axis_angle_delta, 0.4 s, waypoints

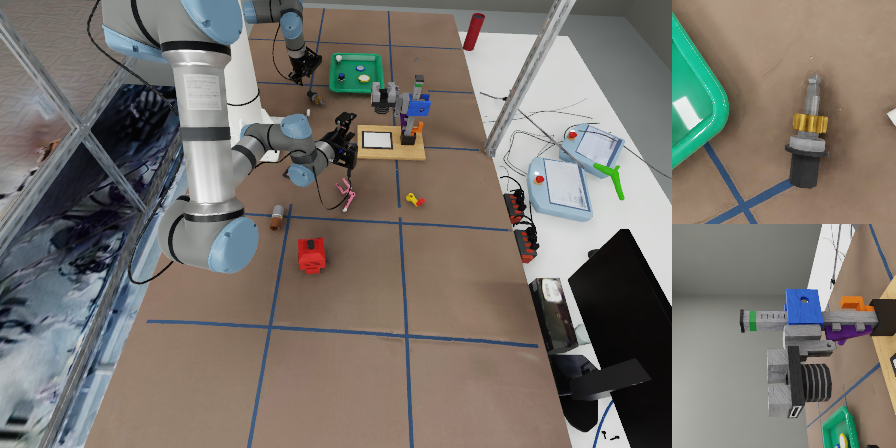R 416 -165 236, 47 88 -10, -3 -10 -100, 72. L 190 277 109, 6 34 -94, -54 -78 -32, 49. Camera 410 -1103 1005, -3 57 -82, 100 6 1

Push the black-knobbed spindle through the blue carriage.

right position: 0.0 0.0 0.0; rotation: -0.95 -0.02 -0.31 0.2; gripper: 7.2
left position: -2.5 1.0 -1.0; rotation: -0.18 -0.71 -0.68 18.3; gripper: 4.9
